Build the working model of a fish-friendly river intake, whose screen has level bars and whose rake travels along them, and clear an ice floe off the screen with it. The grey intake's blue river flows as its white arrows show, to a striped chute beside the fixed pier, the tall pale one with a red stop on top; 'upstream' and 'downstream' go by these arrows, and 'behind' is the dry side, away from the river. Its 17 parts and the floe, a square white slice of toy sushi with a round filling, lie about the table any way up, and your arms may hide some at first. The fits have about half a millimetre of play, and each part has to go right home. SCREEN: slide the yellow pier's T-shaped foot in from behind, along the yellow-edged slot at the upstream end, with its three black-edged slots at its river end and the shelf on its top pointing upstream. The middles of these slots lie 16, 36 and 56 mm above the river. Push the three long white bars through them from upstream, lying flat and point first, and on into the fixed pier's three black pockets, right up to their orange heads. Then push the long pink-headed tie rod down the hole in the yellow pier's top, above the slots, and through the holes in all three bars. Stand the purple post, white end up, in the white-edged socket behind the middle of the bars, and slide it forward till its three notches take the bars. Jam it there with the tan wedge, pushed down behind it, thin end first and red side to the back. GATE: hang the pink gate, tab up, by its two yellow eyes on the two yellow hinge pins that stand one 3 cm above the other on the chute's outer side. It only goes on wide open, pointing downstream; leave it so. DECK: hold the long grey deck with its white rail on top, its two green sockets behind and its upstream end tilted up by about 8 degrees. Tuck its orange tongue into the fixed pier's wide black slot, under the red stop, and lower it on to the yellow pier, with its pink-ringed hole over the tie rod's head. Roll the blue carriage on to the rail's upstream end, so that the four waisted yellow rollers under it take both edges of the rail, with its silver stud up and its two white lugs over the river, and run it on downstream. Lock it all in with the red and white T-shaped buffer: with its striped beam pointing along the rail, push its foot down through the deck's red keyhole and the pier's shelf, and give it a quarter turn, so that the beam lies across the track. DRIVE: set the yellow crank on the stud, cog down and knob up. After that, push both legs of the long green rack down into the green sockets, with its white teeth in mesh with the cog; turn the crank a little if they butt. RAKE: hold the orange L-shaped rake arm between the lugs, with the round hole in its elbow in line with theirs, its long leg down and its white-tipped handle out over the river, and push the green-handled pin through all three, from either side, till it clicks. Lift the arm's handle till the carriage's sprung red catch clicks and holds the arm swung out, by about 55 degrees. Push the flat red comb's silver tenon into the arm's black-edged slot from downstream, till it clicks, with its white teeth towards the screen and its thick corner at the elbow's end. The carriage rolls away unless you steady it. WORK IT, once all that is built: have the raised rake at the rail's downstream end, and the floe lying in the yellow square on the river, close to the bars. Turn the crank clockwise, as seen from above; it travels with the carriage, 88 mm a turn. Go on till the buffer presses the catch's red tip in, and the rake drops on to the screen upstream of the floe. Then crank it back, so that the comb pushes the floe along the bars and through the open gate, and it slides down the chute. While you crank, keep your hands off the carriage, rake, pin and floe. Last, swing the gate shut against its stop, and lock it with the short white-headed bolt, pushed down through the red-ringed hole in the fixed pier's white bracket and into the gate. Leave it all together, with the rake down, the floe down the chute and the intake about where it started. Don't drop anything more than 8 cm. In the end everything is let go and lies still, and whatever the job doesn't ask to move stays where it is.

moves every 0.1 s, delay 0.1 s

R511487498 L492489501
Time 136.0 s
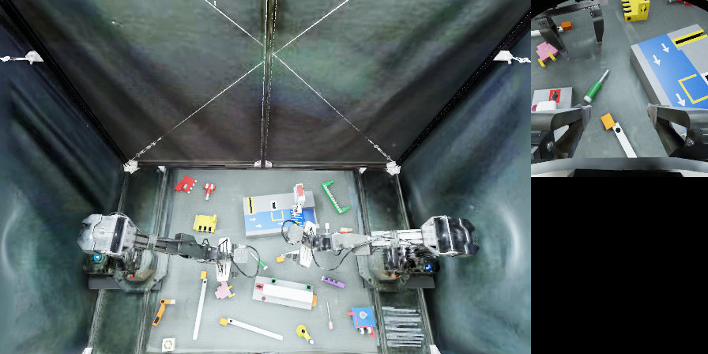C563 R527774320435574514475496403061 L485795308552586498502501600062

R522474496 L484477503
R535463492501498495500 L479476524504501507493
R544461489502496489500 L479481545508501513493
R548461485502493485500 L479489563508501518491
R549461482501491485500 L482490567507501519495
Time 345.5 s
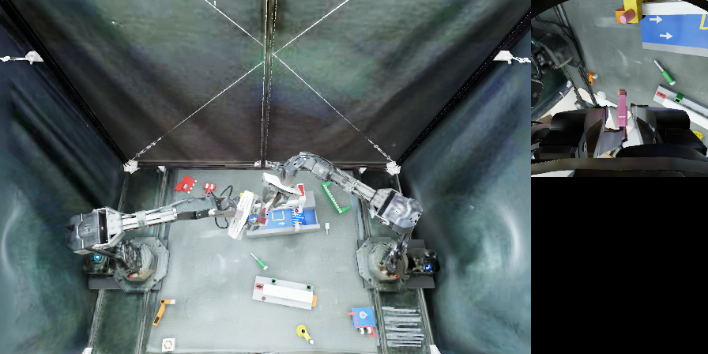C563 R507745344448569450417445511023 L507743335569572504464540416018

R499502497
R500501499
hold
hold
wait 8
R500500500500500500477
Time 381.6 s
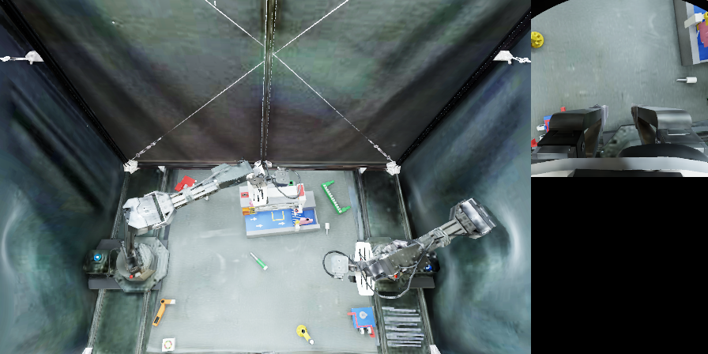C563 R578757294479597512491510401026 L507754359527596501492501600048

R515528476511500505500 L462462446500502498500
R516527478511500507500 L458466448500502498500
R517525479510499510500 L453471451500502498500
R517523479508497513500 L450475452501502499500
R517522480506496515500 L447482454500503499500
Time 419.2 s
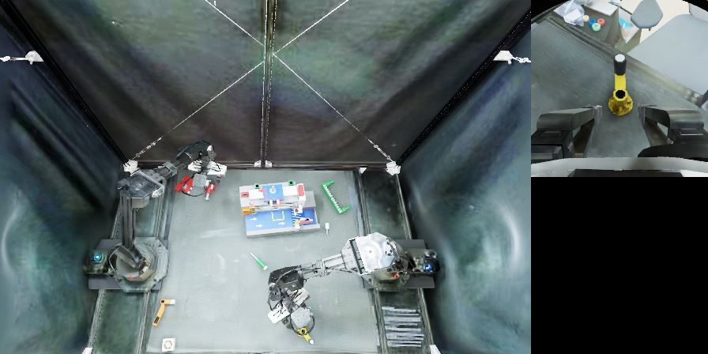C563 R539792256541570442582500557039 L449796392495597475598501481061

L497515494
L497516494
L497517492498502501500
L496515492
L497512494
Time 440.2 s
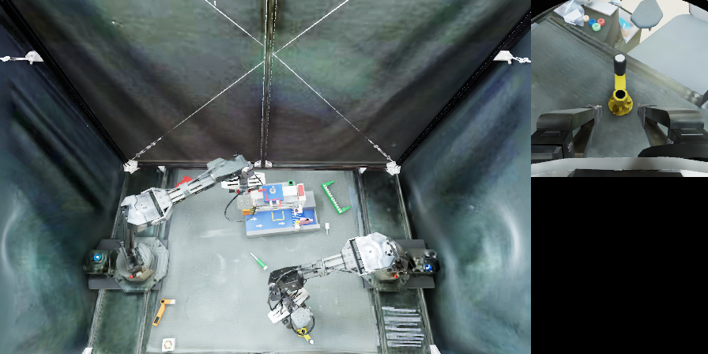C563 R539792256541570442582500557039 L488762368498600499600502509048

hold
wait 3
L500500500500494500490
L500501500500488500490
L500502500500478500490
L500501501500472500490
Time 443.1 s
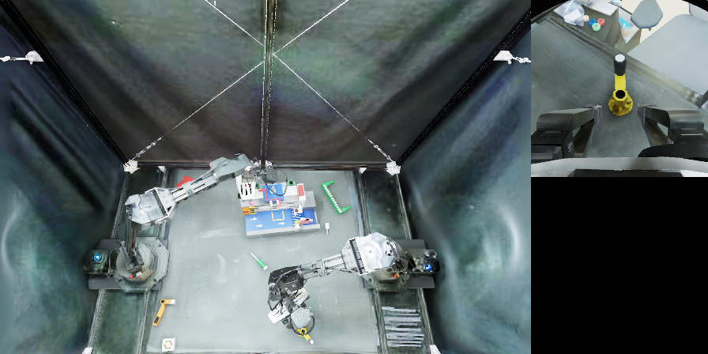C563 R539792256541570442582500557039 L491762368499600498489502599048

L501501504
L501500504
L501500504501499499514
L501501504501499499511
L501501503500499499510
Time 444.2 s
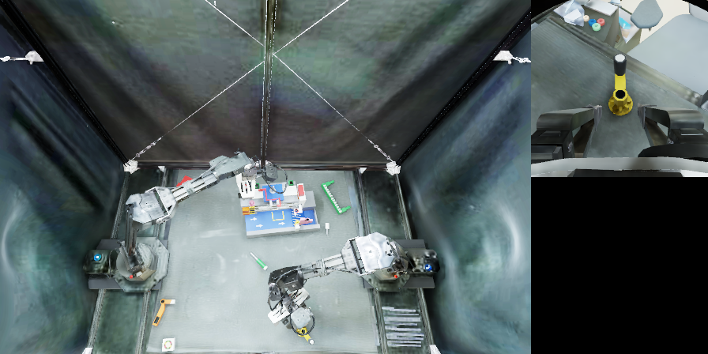C563 R539792256541570442582500557039 L491760370499600498488501599058

L502464495
L507469471498496498500
L513479447497491496500
L514484427496489494500
L510486418495489494500
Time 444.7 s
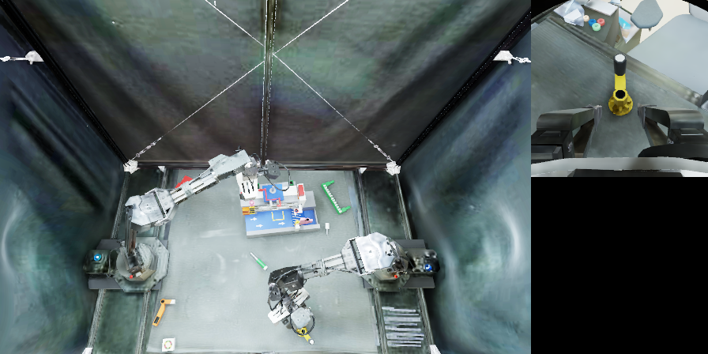C563 R539792256541570442582500557039 L493750361501600496478504597058

L503489419494488494500
L497493420493487495500
L491496421492486496500
L487499422492486497500
L481501423491485498500
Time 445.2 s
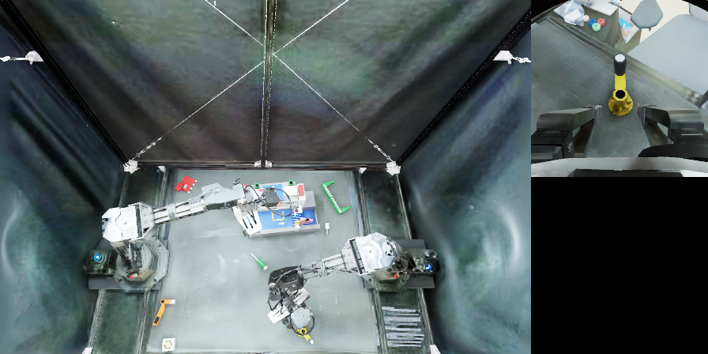C563 R539792256541570442582500557039 L494747328510599489456514589058

L476503424490485499500
L469505427489485501500
L465507429489485502500
L460511433489484503500
L456513435488483504500
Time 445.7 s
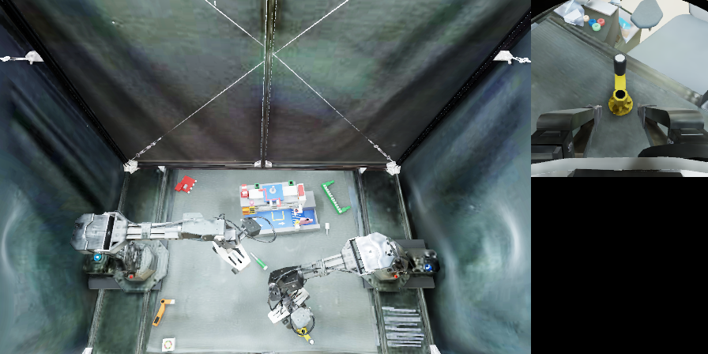C563 R539792256541570442582500557039 L483748298514596478433526570058

L451515439488483506500
L448518442488483508500
L445523446488483510500
L443526449487483511500
L440530455488483513500
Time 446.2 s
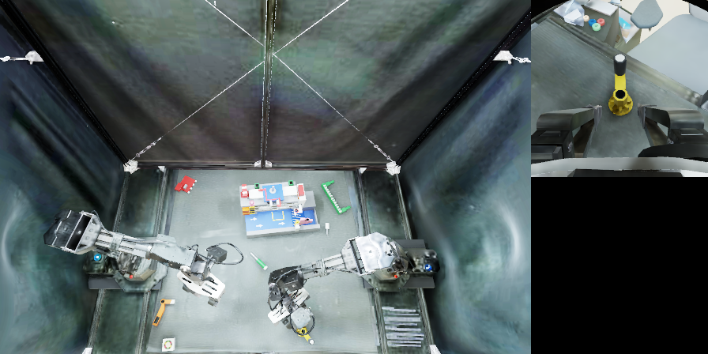C563 R539792256541570442582500557039 L462754274515593465413529541058

L438532459488482514500
L437536465489482516500
L436541468489483518500
L440549471491484519500
L445554473493485518500
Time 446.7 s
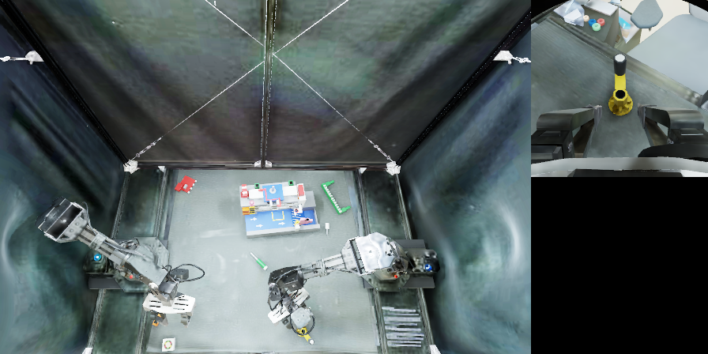C563 R539792256541570442582500557039 L437768257509587452401514508058

L463559475497490512500
L480563477501495507500
L491556485504497503500
L494548493506497502500
L493531500505499502500
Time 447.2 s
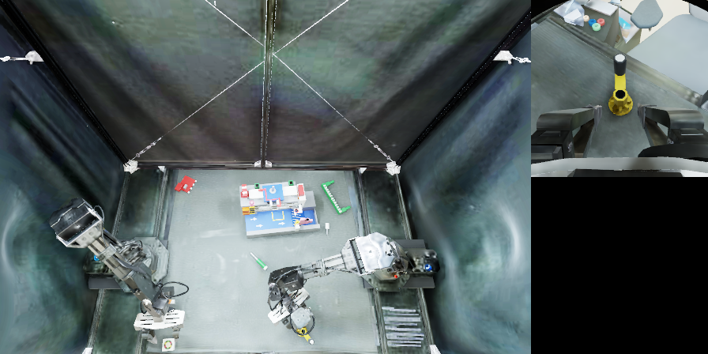C563 R539792256541570442582500557039 L427788246506585448400504495058

L493519503503500502500
L493512505503501502500
L493510505503501502500
L492510506503501502500
L493510505502501502500
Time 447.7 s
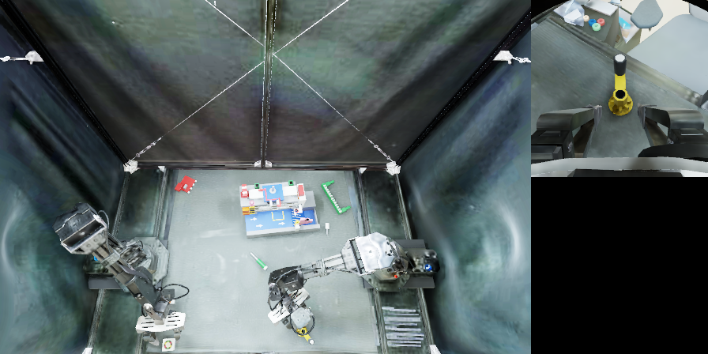C563 R539792256541570442582500557039 L427792245507586450400504494058

L494508504
L496504502
L497502502
L498501501
hold
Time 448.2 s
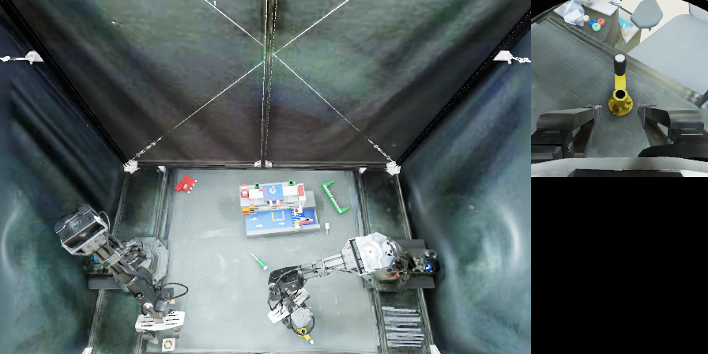C563 R539792256541570442582500557039 L425794247505587451400503494058

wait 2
R501502498
R502504497
R504506495
R506508494
R506509494
R507509494500500500500
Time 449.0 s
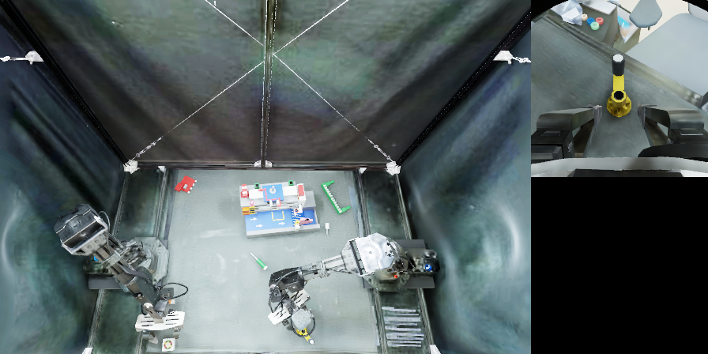C563 R539794255540571442582501557039 L425795247505587451400503495058

R505508496
R505507495
R506507495
R506508494
R507509494
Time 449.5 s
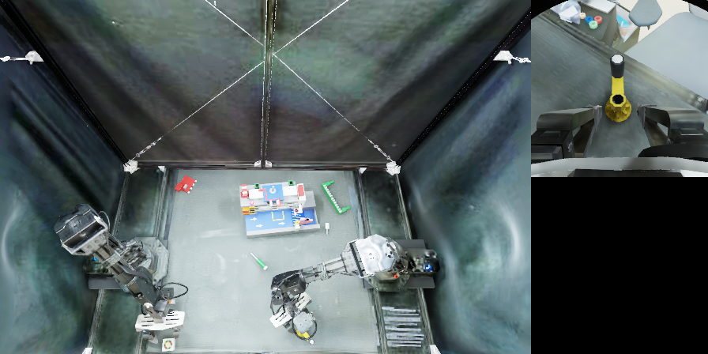C563 R540796253539571442582501557039 L425795247505587451400503495058

R507509494
R506509495
R505508496
R505506498
R504504499
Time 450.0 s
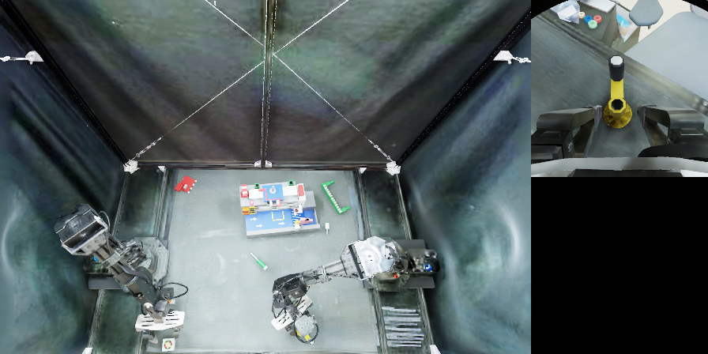C563 R541798251539571442582501557039 L425795247505587451400503495058

R504503500
R503502499
R503503500
R503502500
hold
hold
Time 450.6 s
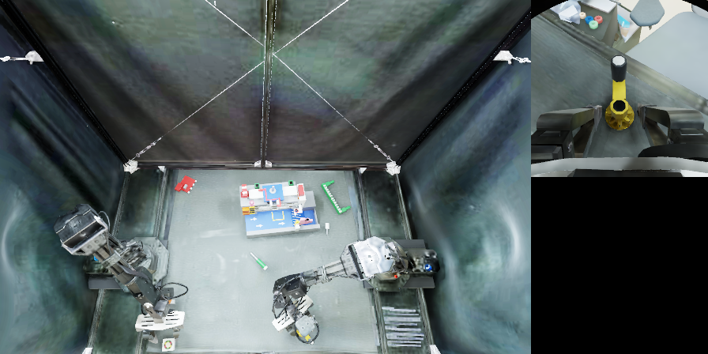C563 R542799251540571442582501557039 L425795247505587451400503495058

hold
hold
R500500500500501500461
R500500500500501500461
R500500499500500500474
R499500500499500500482
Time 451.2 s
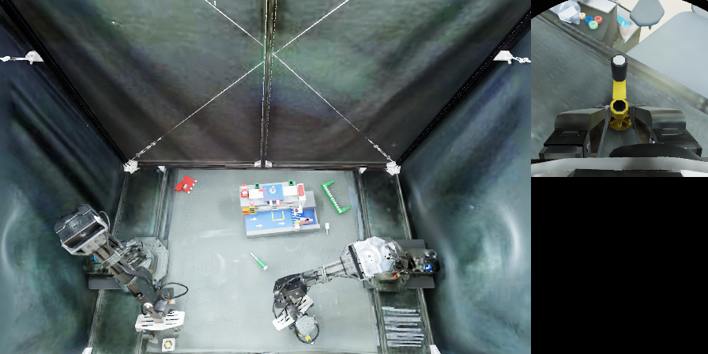C563 R543799251540571441582501557018 L425795247505587451400503495058

R499500500500500500482
R500500500500500500482
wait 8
R500488500 L500505497
R500477500 L501509494
R488463512 L500513492
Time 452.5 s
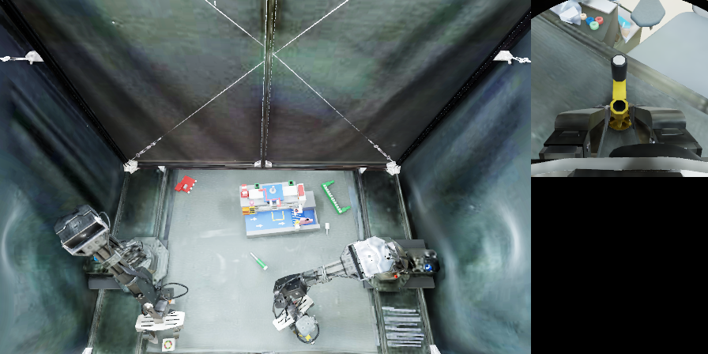C563 R543799251541570442582500557018 L425795246505587451400503495058

R476453523498500502490 L500514491501499500500
R464449538498505502490 L500514491
R459449549500510503490 L501513490
R457455556502517503490 L503507492
R457459559503522503490 L503502494
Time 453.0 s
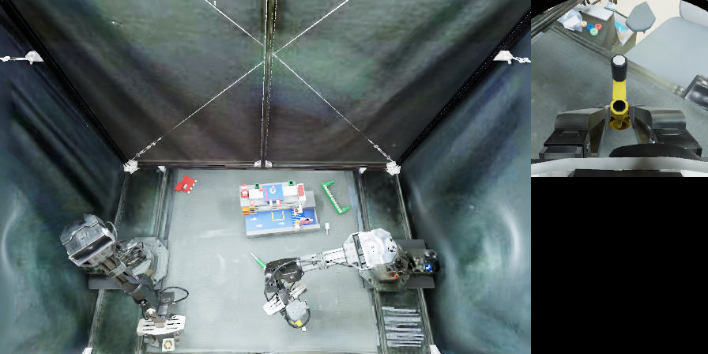C563 R533782263538570439585499552018 L424802244505588452400502495058

R459464562502526503490 L503499496
R462465565502528503490 L502498497
R465466567502530503490 L502498497
R468466569502531503490 L502498497
R473466570501531504490 L501498497
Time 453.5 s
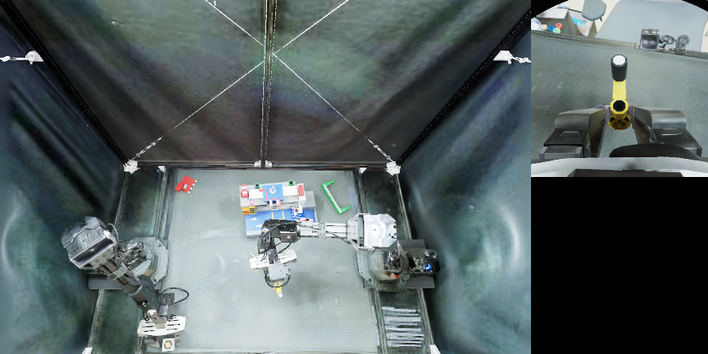C563 R518770290512573433599497515018 L425802243505588452400502494058

R475466572501531504490 L501499498
R480466573501532504490
R484466574501532504490
R489465575501531505490
R493464576500531505490
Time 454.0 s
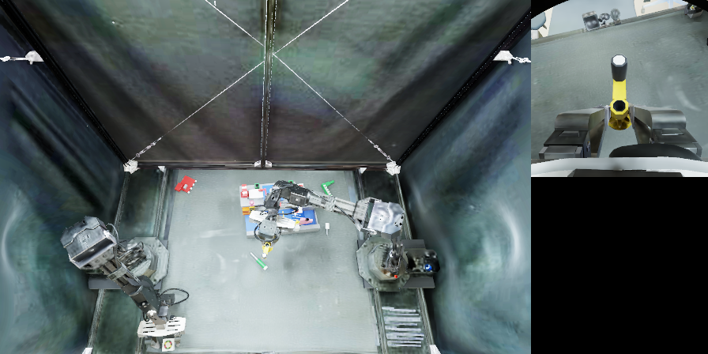C563 R510760321481574436595497468018 L425802242505587452400503494058

R499465573500530504490
R503464572500530505490
R506465565500527505490
R508466561500525505490
R509468554500522505490
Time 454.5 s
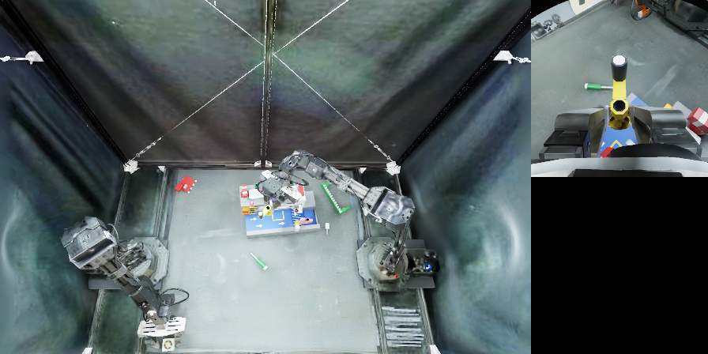C563 R511751350455573449573497432018 L425802242505587452400503494058

R510469550500521505490
R511475543500518505490
R511478538501516505490
R506492524501510504490
R502503512501506503490
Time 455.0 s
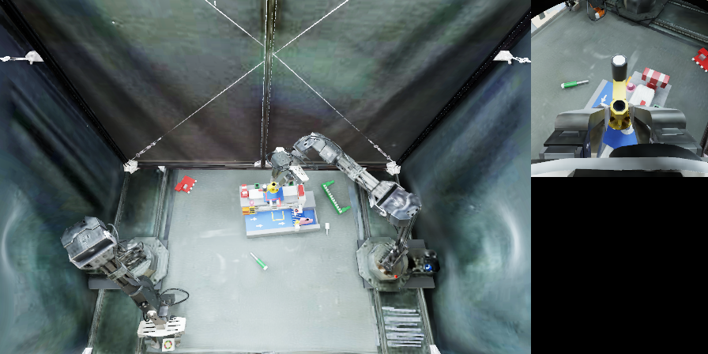C563 R516745368441571462553498415018 L425802242505587452400503494058

R500503504501503503490
R499498502501501503490
R499493501501501503490
R499493501
R499493501
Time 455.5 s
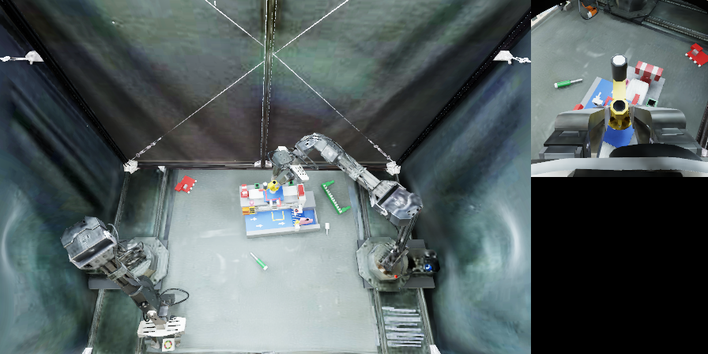C563 R516747370439571464550498414018 L425802242505587452400503494058

R499492501
R500493501
R500496501
R501498502
hold
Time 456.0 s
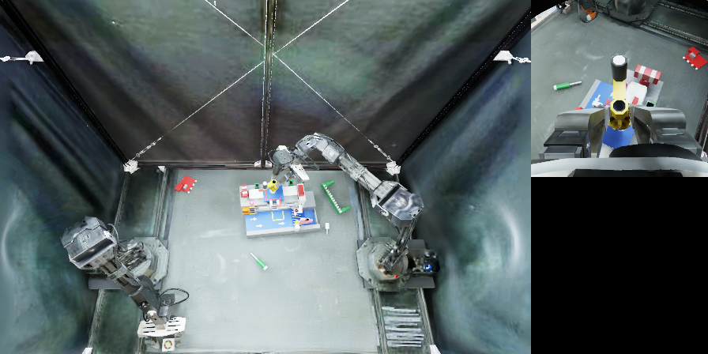C563 R516745370438570464550500413018 L425802242505587452400503494058

hold
hold
hold
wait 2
L500500500500501501460
L500500500500500501460
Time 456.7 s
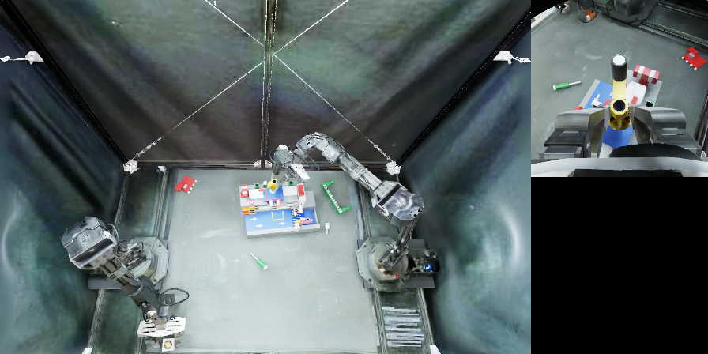C563 R516745370438570465550500413018 L425802242505587452400503494052

L500500500500500500460
L502499500500500500464
L502499500500500500464
L502499500500500500464
hold
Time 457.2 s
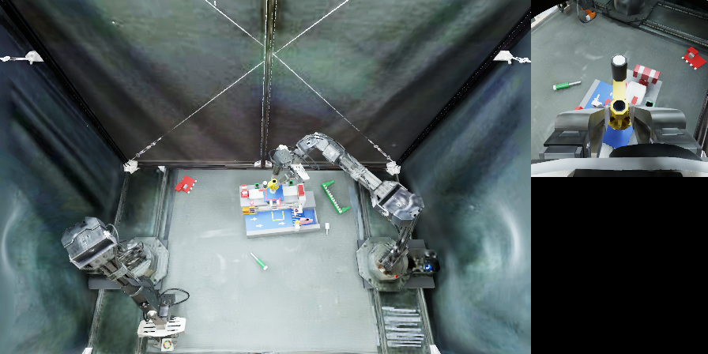C563 R516745370438570465549500413018 L425802242504588452400502495037

hold
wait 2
R498501500500499500490
R497503500500498500490
R497503500500497500490
R496504499500497500490
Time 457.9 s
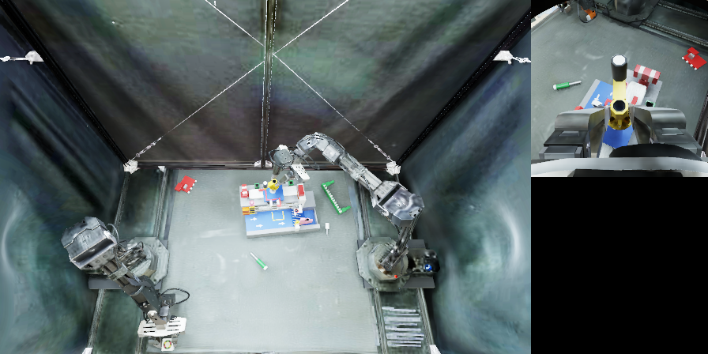C563 R516745370438570464550500414018 L425802243504588452400502495037

R496507500
R496509499499499499490
R496511499
R497512499
R497512499
